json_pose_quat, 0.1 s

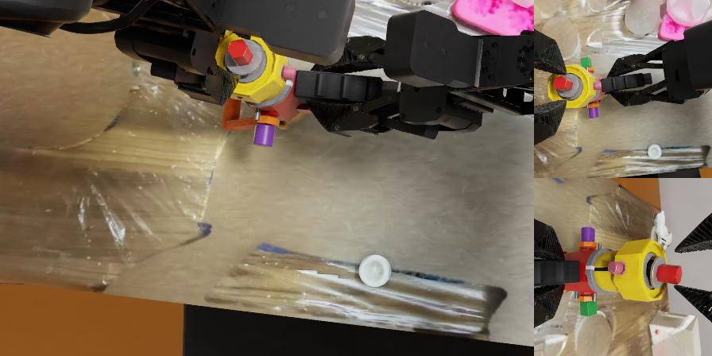R 302 -44 70, 7 86 -51, 99 -10 -2, 26. L 308 1 203, -1 1 -100, -97 25 1, 32. Camera 146 -210 901, 8 25 -96, 2 -97 -25
{"right": {"position": [0.302, -0.044, 0.070], "rotation": [0.339, -0.648, -0.580, -0.360], "gripper": 0.026}, "left": {"position": [0.308, 0.001, 0.203], "rotation": [0.001, -0.613, 0.790, 0.008], "gripper": 0.032}}

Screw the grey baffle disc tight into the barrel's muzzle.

{"right": {"rotation": [0.339, -0.648, -0.580, -0.359], "gripper": 0.000}, "left": {"position": [0.309, -0.001, 0.203], "rotation": [0.000, -0.706, 0.709, 0.008]}}
